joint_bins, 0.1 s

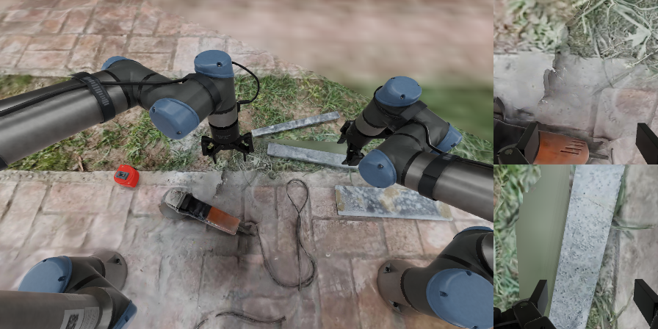R joints -53 -92 -125 -53 90 124, 422 -322 84, 1 0 -100, -100 -4 -1, 79. L joints -120 -101 -100 -79 82 -36, 346 74 158, -22 -4 -97, 10 -100 2, 87. Camera 72 11 744, 41 2 -91, 3 -100 -1

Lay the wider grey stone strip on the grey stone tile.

132 123 134 126 128 142 236 136 132 126 124 128 128 255
